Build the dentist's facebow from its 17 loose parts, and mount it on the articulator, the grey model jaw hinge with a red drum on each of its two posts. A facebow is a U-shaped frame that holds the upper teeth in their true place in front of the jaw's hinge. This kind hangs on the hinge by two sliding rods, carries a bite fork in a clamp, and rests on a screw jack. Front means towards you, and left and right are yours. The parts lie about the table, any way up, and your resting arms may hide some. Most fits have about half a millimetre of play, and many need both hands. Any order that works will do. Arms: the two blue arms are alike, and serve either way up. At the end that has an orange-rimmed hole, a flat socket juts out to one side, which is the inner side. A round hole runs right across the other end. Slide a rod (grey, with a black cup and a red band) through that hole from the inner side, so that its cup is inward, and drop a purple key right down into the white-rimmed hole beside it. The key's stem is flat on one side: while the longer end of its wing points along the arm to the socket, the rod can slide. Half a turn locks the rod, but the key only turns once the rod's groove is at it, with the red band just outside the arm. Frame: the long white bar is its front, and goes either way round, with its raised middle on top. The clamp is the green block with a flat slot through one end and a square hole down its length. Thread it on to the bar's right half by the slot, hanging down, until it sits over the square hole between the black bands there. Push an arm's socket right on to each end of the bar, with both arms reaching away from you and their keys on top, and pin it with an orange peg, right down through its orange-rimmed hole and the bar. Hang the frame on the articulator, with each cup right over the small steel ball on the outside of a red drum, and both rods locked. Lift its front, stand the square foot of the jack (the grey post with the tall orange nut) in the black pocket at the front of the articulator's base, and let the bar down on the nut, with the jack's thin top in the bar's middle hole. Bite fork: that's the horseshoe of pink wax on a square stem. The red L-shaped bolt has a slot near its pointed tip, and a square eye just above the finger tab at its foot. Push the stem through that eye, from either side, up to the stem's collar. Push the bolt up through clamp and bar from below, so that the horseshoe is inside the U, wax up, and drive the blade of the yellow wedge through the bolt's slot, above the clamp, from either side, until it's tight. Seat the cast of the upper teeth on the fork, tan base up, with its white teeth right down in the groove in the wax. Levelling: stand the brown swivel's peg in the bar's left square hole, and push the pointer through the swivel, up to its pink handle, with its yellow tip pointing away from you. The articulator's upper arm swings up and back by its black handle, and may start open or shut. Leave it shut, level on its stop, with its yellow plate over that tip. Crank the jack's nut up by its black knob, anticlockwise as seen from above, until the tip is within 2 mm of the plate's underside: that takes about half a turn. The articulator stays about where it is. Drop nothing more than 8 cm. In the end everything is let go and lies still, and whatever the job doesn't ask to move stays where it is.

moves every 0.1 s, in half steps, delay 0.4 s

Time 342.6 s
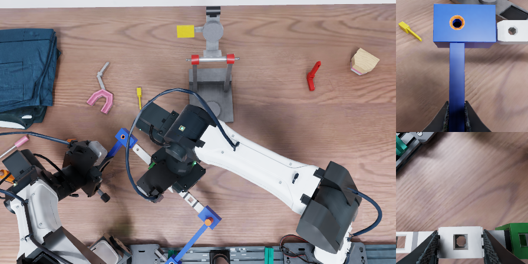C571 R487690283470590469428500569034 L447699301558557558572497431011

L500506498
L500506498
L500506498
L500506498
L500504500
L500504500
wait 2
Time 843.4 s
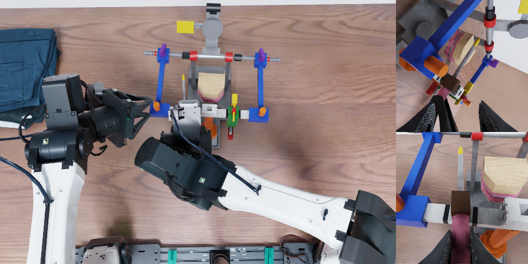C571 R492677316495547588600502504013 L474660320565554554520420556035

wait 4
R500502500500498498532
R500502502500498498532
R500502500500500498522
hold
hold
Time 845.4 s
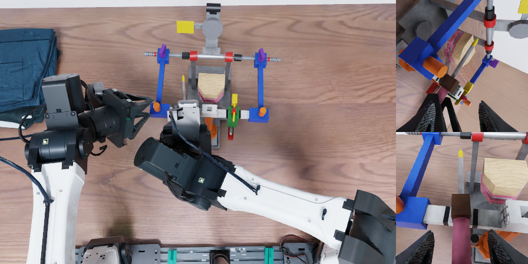C571 R492677316496547588600500505044 L474660321565554553519420557033

R521460551500506500500 L523530577443502435489
R531468589498506500500 L519544550451502444491
R540472619496506497500 L517556531459502454495
R537474631496504497506 L512536512473500469500
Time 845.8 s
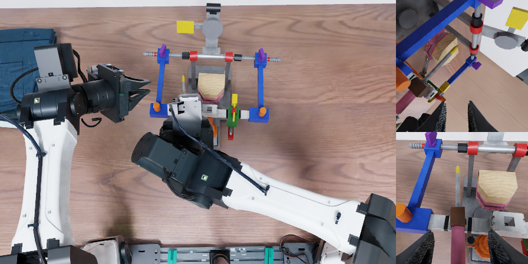C571 R492666315496546588600502504044 L474658335576548543500433574013

R533470632498500498506 L508522499481500480500
R534472630498498498505 L505514493486500487500
R536474628497496495500 L503514494490500490500
R529476619499496496500 L503514496489500492500
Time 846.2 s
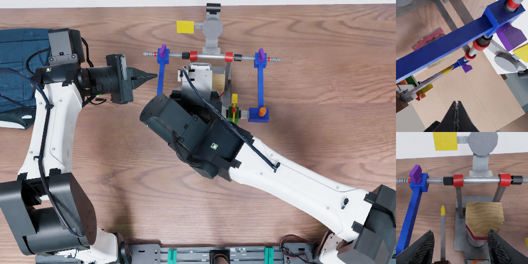C571 R499660334503545589600503495047 L476666342586538535488450586000

R525478608499494496500 L503516496491500494500
R518488582499492496500 L501516496491500494500
R513492563499492496500 L501516496491502494500
R504498535496492497500 L501516496491502494500
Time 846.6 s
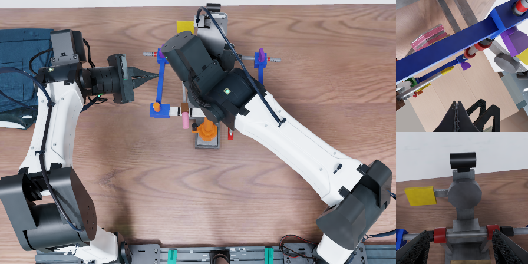C571 R506653357508544590599503490051 L477666342587536534486452587000

R497502516496492499500 L501514496493500495500
R486504499496492499500 L507504495500502498500
R477506492496490499500 L514494490506504503500
R479506494498492500500 L512496488504504503500
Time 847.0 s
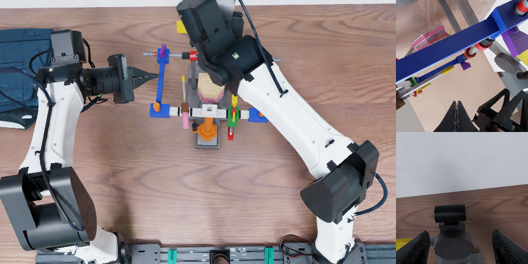C571 R510651369509543590599501489051 L477666342587536533486453587000

R485506495498492502500 L510496490
R485506495498492502500 L508498491
R485506495496492501500 L508498491
R485508495496494501500 L508498491
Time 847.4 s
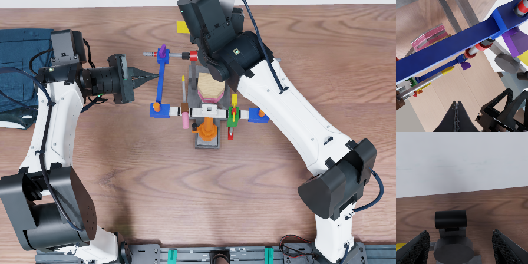C571 R510651369509543590600500490051 L477666342587536534486452587000

R484506497498494502500 L508498491
R484506497498494502500 L508498491
R486506498498494502500 L508498491
R486506498498494502500 L508500491
R484508497498494502500 L507502493
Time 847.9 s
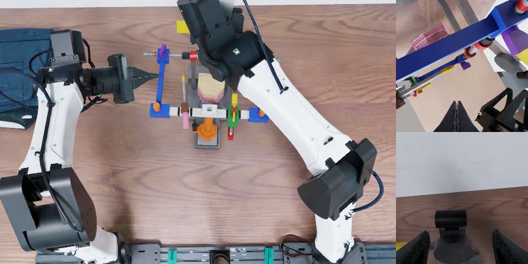C571 R509651369508543590600500491051 L477666342587536534486452587000

R484506497498494502500 L505504495
R484506497498494502500 L505506495
R484506497498494502500 L505506495
R486506498498494502500 L505504497
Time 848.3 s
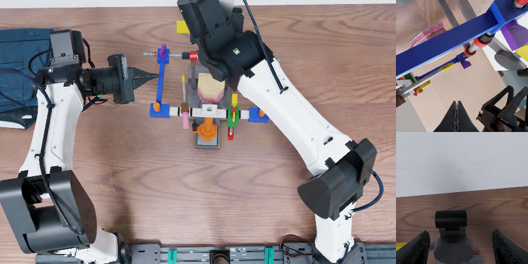C571 R509651369508543590600500491051 L477665341587536534487451586000

R487506496498494502500 L503504496
R487504496498494502500 L503502496
R487504496498494502500 L503502496
R487504496 L503502496
R489504496 L502502498
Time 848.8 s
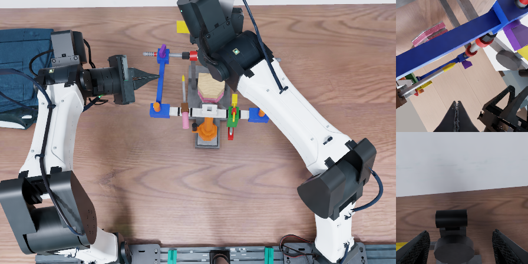C571 R509651369508544590600500491051 L477665341587536534487451586000

R489504496 L502502498
R489504496 L503502496
R489504496 L502502498
R489504496 L502502498
R491504496 L503502496
R491504496 L502502498
R492504497 L502502498
R492504497 L502502498
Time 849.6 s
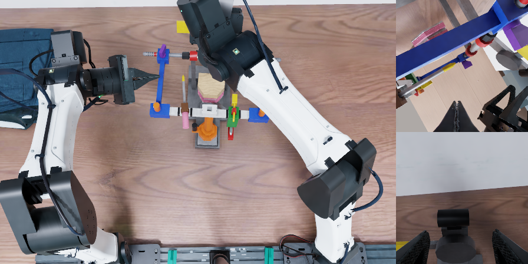C571 R509651369507544590600501492051 L477665341587536534487451586000

R492504497 L502502498
R492504497 L502502498
R492504497 L502502498
R492504497 L502502498
R496502499
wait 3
